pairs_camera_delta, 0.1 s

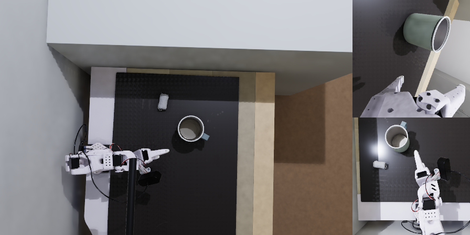R -58 128 1272, 75 -2 66, 62 -32 -72, 82. Camera 1394, 0 -5 -100

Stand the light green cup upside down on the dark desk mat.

position x=+28 y=-26 z=-12 rotation rx=-10.0 ry=-1.2 rz=-12.4 grip=-31
